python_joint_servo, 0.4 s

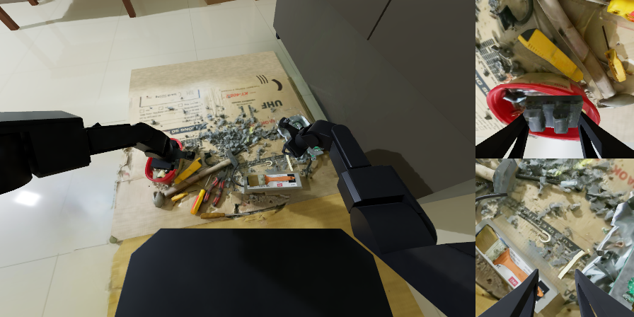R joints -28 10 9 -53 -3 48 51, 617 -161 142, 27 32 -91, 76 -65 0, 42. L joints 57 -38 -100 65 21 -35 -31, 561 290 138, 19 6 -98, -98 10 -18, 53. Torso joints 328. Base. Camera 220 26 745, 50 1 -86, 0 -100 -1
right.servo_j([-0.487, 0.174, 0.155, -0.932, -0.044, 0.832, 0.898])
right.gripper.move(0.042)
left.servo_j([0.996, -0.660, -1.749, 1.130, 0.369, -0.609, -0.549])
left.gripper.move(0.053)
torso.move(0.328)
base.move(0.000, 0.000, 0.000)

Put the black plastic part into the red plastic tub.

left.servo_j([1.054, -0.664, -1.873, 1.067, 0.067, -0.632, -0.223])
left.gripper.move(0.030)
